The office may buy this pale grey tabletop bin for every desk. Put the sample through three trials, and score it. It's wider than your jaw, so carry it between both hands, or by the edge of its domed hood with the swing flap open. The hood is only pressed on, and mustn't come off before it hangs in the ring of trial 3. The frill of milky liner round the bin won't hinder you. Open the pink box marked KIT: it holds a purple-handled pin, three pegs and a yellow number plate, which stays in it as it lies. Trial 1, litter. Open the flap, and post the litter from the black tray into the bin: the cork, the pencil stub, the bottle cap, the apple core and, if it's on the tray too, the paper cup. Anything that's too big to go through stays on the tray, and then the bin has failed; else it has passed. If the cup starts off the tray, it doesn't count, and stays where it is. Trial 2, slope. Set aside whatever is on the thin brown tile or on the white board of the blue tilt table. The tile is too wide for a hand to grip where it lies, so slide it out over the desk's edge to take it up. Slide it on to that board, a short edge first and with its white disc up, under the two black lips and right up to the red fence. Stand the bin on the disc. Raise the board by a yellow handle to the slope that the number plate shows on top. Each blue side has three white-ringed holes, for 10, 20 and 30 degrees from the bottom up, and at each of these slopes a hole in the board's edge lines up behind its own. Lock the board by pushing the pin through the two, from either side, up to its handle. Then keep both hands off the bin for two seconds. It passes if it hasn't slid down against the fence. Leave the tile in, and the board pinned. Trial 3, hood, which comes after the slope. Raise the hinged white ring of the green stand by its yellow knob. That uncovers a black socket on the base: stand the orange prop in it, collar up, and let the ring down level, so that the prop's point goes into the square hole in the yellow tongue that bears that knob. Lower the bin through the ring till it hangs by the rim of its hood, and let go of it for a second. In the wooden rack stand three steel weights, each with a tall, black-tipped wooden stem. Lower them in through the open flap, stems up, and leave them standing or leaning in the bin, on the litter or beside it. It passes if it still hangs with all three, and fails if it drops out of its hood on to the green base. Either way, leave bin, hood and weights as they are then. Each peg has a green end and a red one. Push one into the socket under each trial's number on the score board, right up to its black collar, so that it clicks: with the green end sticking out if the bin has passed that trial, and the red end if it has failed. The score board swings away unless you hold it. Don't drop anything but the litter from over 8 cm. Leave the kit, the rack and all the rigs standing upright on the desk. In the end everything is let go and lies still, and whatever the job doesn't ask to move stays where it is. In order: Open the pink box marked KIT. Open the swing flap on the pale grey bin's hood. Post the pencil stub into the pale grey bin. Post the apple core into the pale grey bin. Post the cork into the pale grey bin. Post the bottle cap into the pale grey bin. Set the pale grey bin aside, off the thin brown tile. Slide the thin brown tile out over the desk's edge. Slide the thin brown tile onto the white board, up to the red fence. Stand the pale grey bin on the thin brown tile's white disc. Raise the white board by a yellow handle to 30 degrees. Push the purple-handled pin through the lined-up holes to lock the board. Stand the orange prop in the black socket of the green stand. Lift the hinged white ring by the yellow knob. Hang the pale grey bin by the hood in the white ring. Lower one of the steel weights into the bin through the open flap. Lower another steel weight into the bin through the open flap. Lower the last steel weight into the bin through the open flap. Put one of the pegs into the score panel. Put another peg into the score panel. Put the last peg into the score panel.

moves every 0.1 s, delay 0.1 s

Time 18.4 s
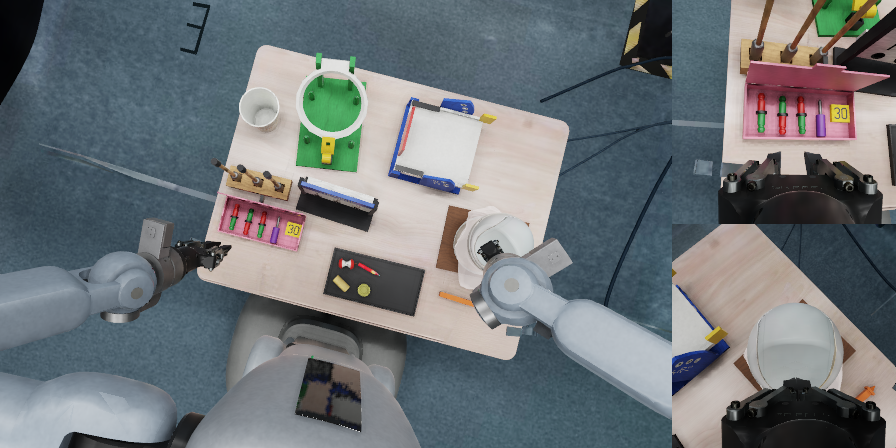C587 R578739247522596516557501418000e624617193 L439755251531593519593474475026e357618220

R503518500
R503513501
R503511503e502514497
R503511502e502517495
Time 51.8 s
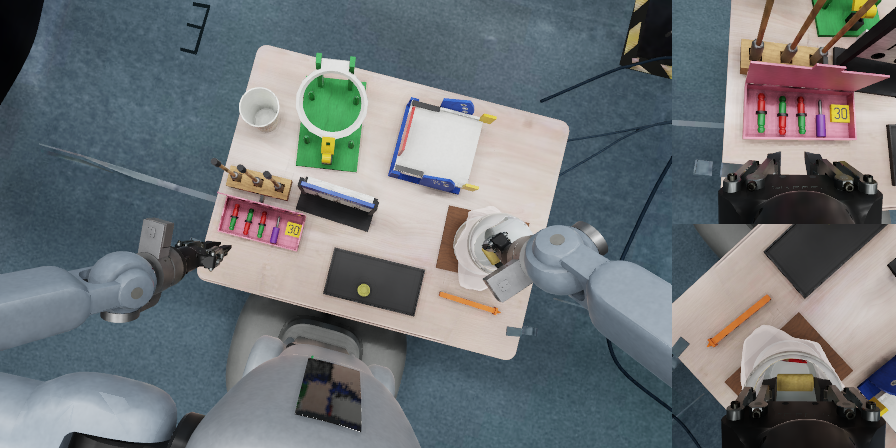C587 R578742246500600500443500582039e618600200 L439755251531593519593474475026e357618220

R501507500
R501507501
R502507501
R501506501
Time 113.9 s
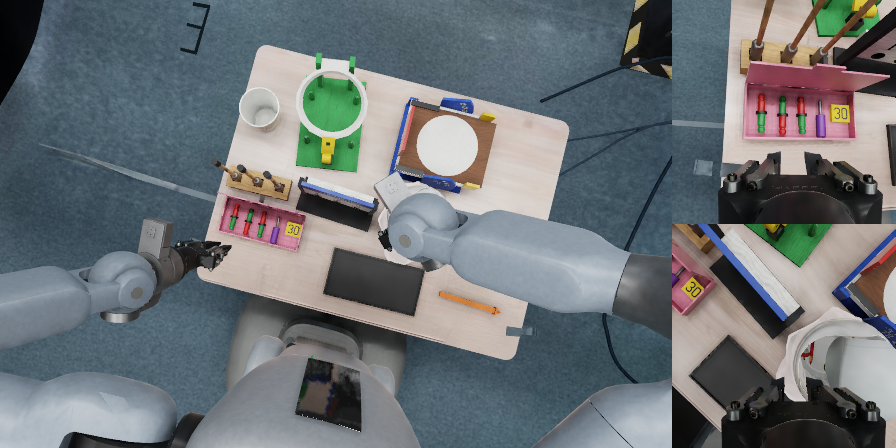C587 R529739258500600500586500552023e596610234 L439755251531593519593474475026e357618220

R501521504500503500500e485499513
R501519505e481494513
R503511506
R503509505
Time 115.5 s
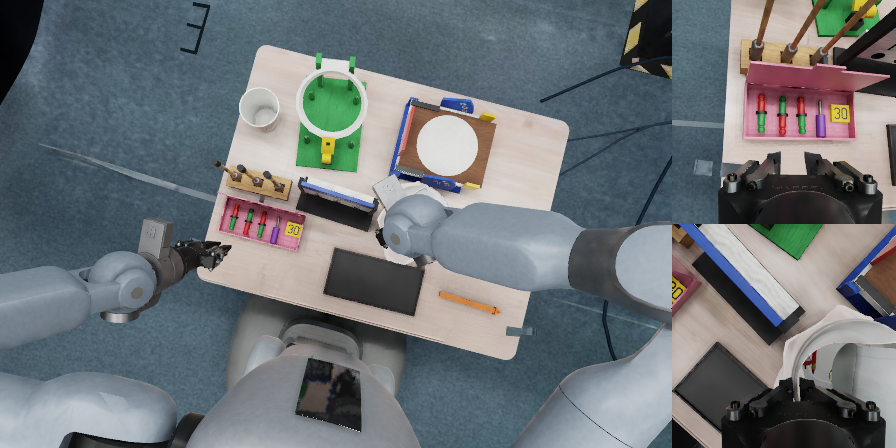C587 R529753258500600500587500549008e586610242 L439755251531593519593474475026e357618220

R500500503500500500493
R500500503501500500493
R500500503
R500500502
R500500503
R500500503
R500500503
R500500503
R500500503
R500500502
R500500502
R500500502
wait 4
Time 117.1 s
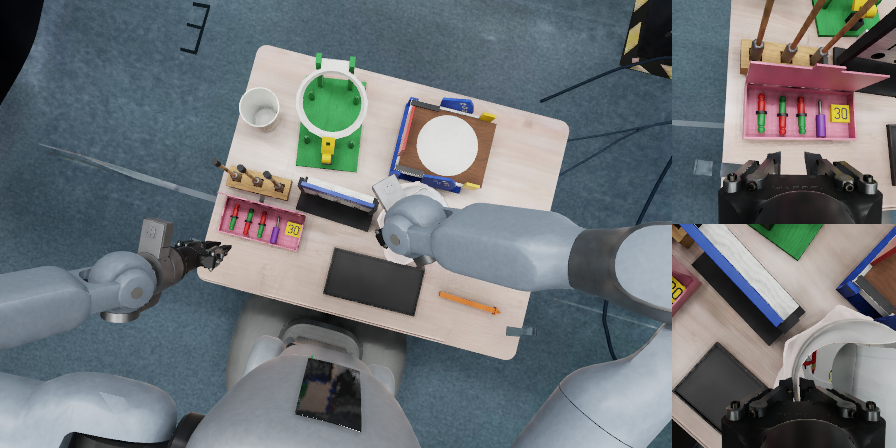C587 R529754259500600500587500549008e586609242 L439755251531593519593474475026e357618220

R500492501
R500484501
R502471496
R504463491
R509460485499498500493
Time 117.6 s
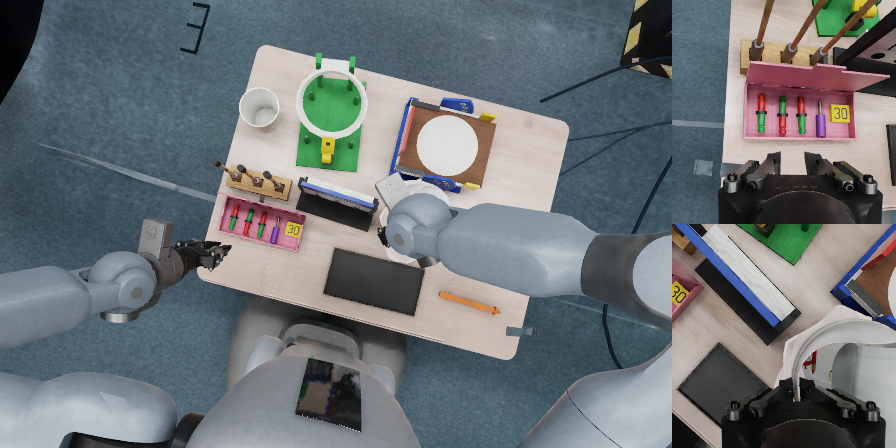C587 R530744258500600501587500549008e588601238 L439755251531593519593474475026e357618220

R513459480499495500493e507457474
R516460478499490500493e506455469
R521461479499486499493
R524462485498485500493
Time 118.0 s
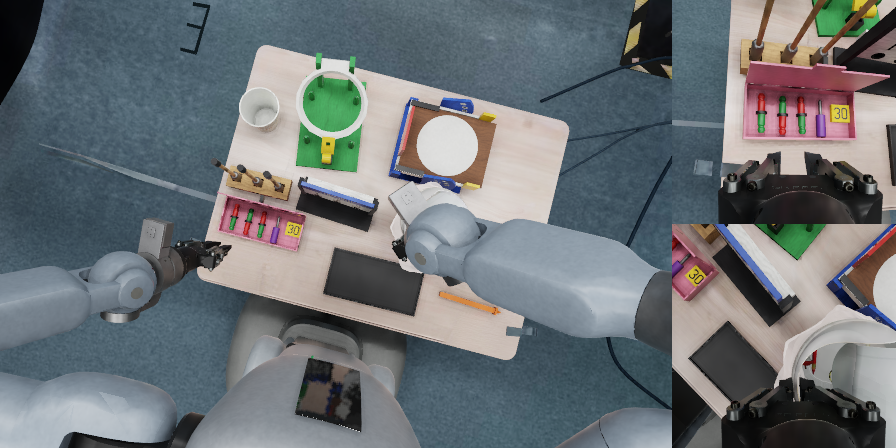C587 R536728252500600500580500560008e590586226 L439755251531593519593474475026e357618220

R524461492498485501493e497455461
R525463507499486500493e477448470
R528465518500486499493
R525473526500488499493
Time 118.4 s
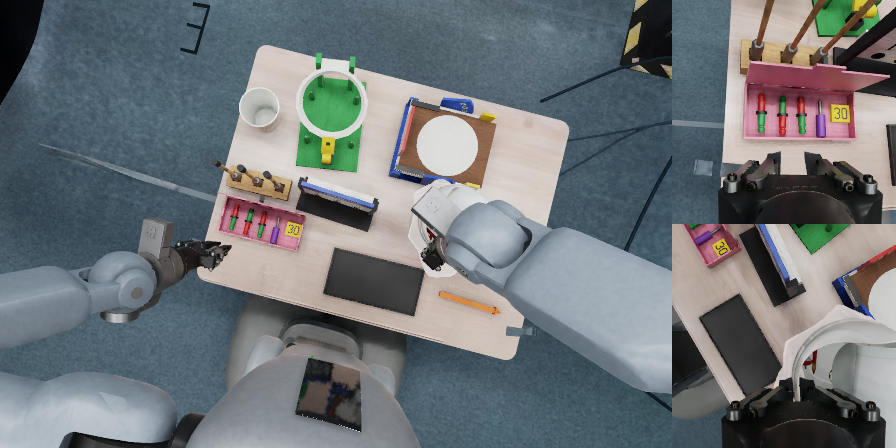C587 R544716252498600498566503575008e590573215 L439755251531593519593474475026e357618220

R521479529500489499493e485484494
R515486523500492499493e479484500
R515488527500492500493
R514489530499490500493
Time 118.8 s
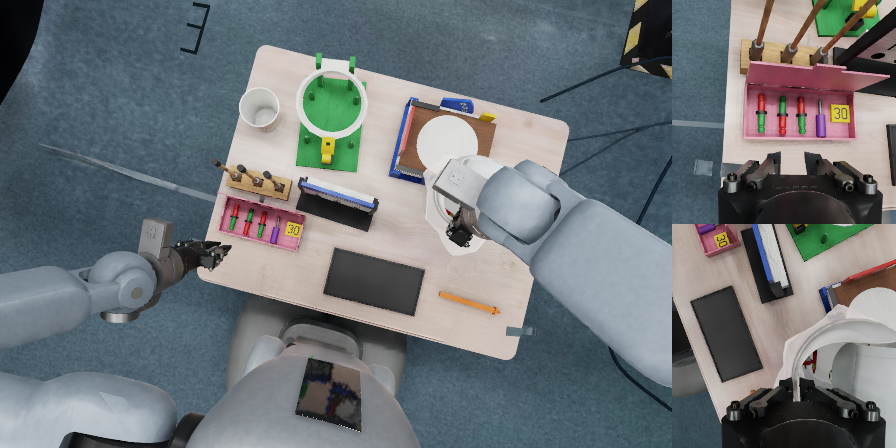C587 R551708263498600496551504586008e583566213 L439755251531593519593474475026e357618220

R512491529500492500493e478493510
R509495530500492500493e476495514
R512497533500490499493
R510498531501492500493
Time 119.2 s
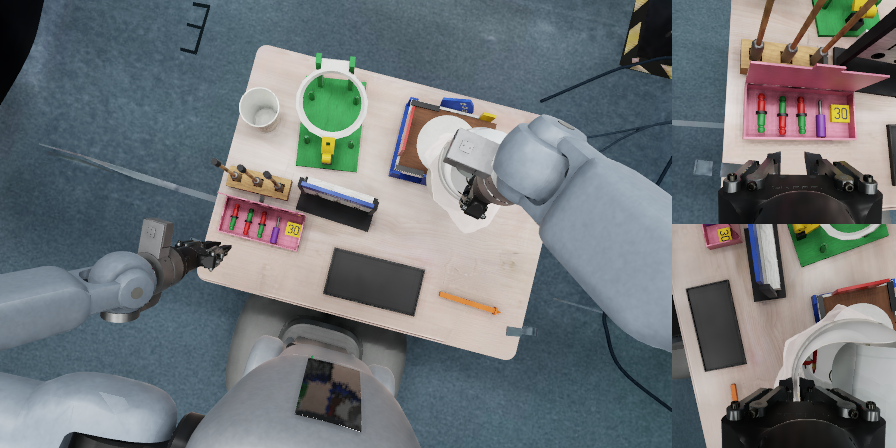C587 R555706275498600496538505592008e577566218 L439755251531593519593474475026e357618220

R507503529500495500493
R505508531500497500493
R504509529500498500493
R502511521e506518514
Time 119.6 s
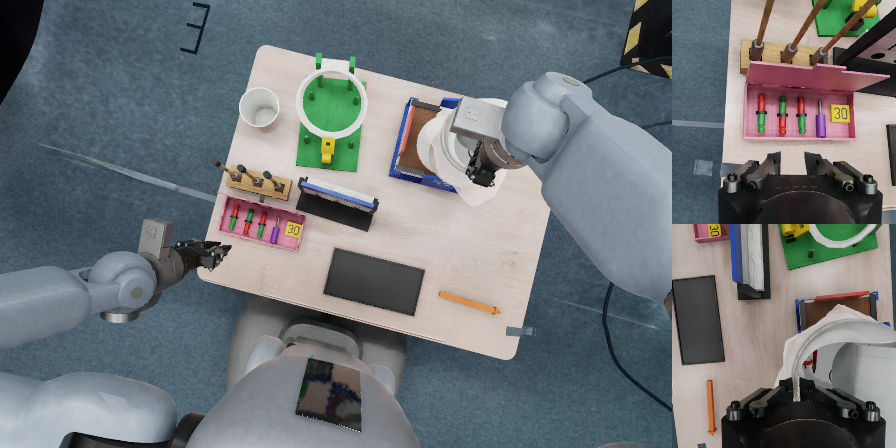C587 R557708285498600496532505595008e576571225 L439755251531593519593474475026e357618220

R501513516e509518512
R499513511
R500510509
R500507508
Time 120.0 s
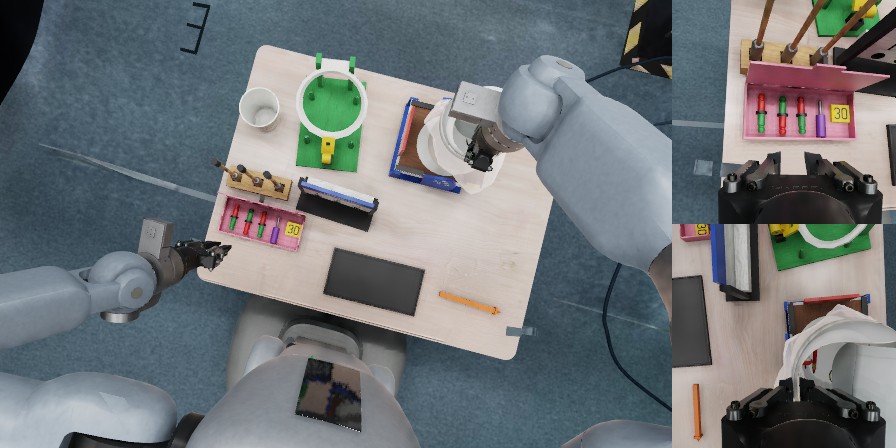C587 R558714292498600496532505595008e577577230 L439755251531593519593474475026e357618220

R499506505
R499505502e506507502
R499505502e507507501
R499506501
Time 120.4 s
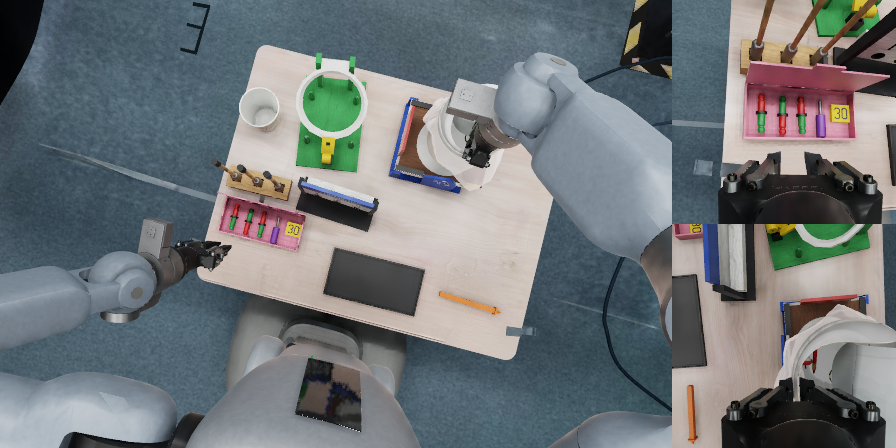C587 R558717293498600495531505595008e578580232 L439755251531593519593474475026e357618220

R499506502
R499505501
R500502501
hold
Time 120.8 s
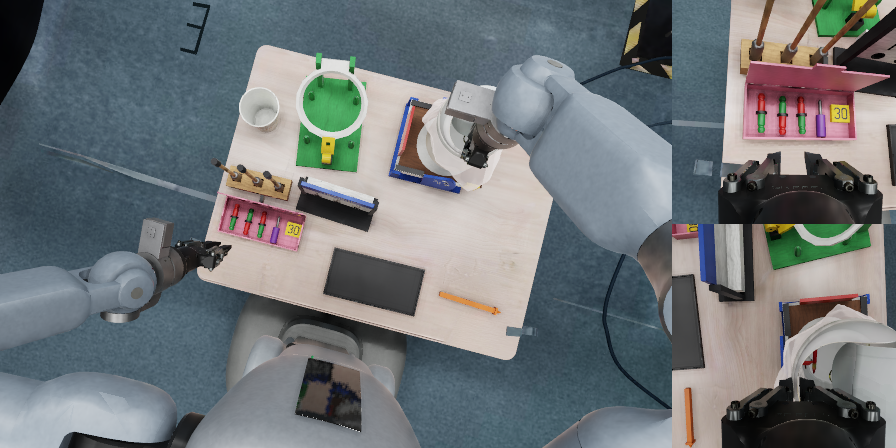C587 R558719293498600495532505595008e579582233 L439755251531593519593474475026e357618220

R499498501
R499498501
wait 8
R500508500499500501493
R500515501497500501493
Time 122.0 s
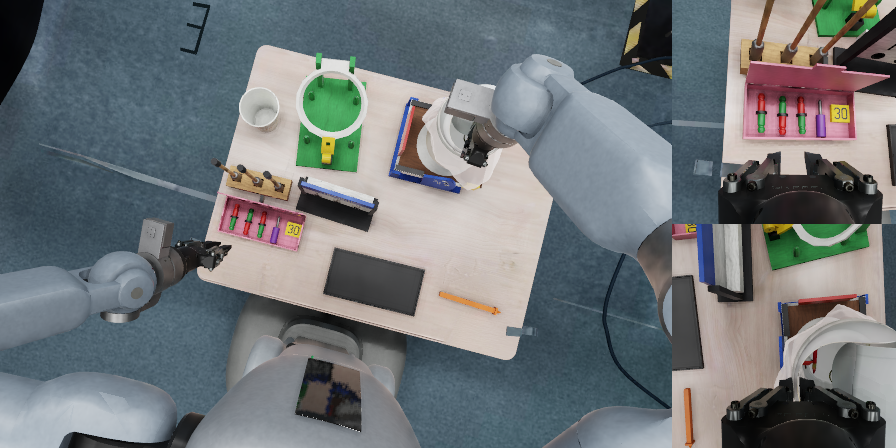C587 R558719294498600496532505595008e578583234 L439755251531593519593474475026e357618220

R500524500497499501493
R501527501
R503529499e510524509
R503529499e511525508
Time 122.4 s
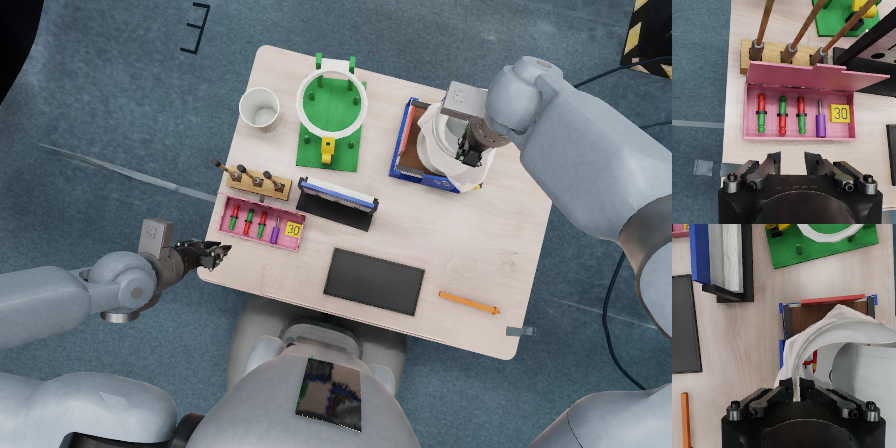C587 R558729294497600493531508595008e579590238 L439755251531593519593474475026e357618220

R500524499
R500517500
R501513501
R501513501
